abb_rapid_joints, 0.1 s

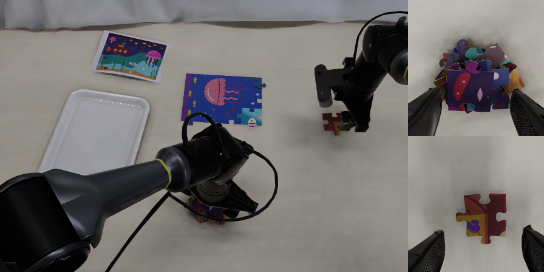R joints -19 125 -95 0 62 -88, 437 -294 57, 2 0 -100, 100 -1 2, 65. L joints -55 118 -83 0 60 -27, 236 -12 54, 2 4 -100, -46 -89 -4, 64. Camera 4 -1 754, 47 0 -88, 1 -100 0
T_ROB_R: MoveAbsJ [-18.8,125.5,-94.8,-0.2,62.2,-87.7], vmax, fine, tool0;
T_ROB_R: g_MoveTo 65.0;
T_ROB_L: MoveAbsJ [-55.5,118.4,-82.5,0.0,59.6,-26.5], vmax, fine, tool0;
T_ROB_L: g_MoveTo 64.4;

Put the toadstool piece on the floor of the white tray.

T_ROB_R: g_MoveTo 64.8;
T_ROB_L: MoveAbsJ [-55.2,118.6,-80.6,-0.7,57.2,-25.4], vmax, fine, tool0;
T_ROB_L: g_MoveTo 64.3;
